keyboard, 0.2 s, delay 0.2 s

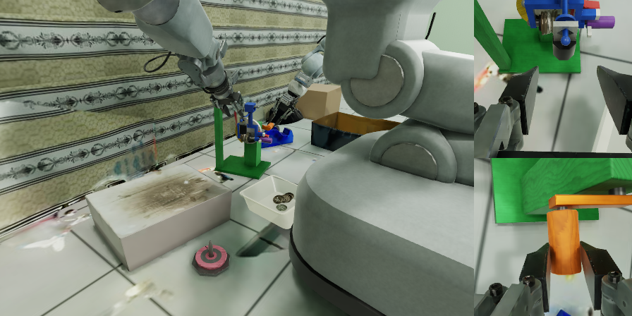R 143 354 1145, -56 82 -11, -79 -49 37, 23. L -4 239 886, 29 71 64, 91 -1 -41, 45. Camera 518, 0 40 92, 100 0 0

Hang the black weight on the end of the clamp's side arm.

R> a8 r15 w4 x13
